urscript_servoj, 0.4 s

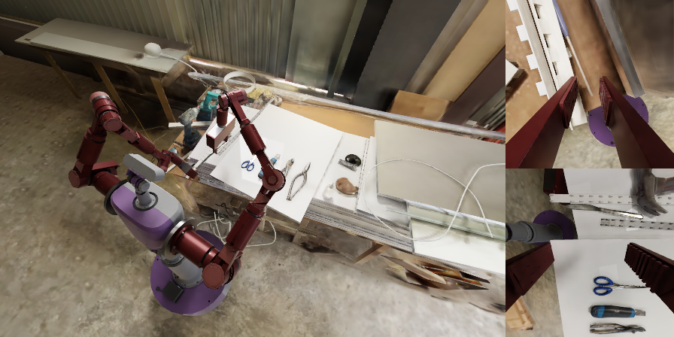R joints 41 86 7 -60 118 103 -27, 440 -27 368, -1 18 -98, 100 3 0, 80. L joints 117 -108 -103 -122 -135 -3 -56, 376 186 32, 32 -7 -95, -20 -98 0, 23. Camera -90 -563 1241, 47 31 -82, 55 -84 0
servoj([0.7193, 1.5051, 0.1260, -1.0496, 2.0612, 1.7933, -0.4784]) # right
rq_move(35) # right
servoj([2.0455, -1.8915, -1.8019, -2.1248, -2.3638, -0.0489, -0.9771]) # left
rq_move(190) # left

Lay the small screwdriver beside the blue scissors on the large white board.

servoj([2.0515, -1.8914, -1.8018, -2.1182, -2.3624, -0.0373, -0.9764]) # left
rq_move(216) # left
